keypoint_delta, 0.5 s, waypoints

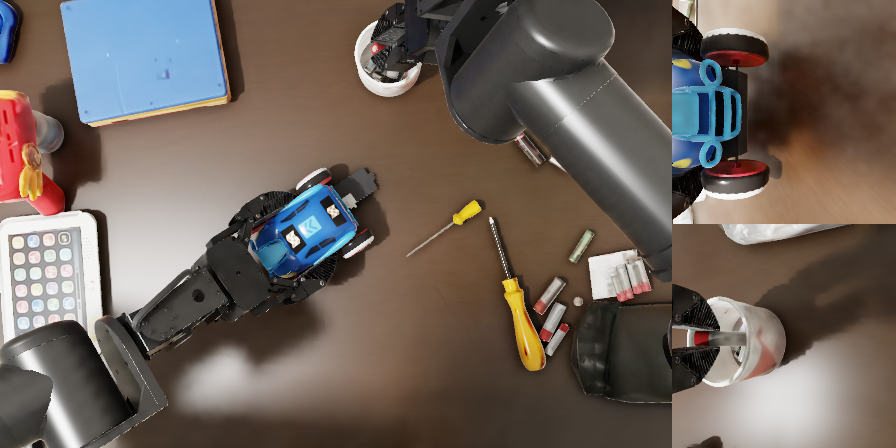R -3 783 221, -42 91 1, 0 1 -100, 14. L -94 809 6, 61 66 44, -57 -2 82, 76. Camera 857, -8 100 2, 100 8 0

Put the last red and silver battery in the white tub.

R499501499499500509499500489 L500505499486500519513501480
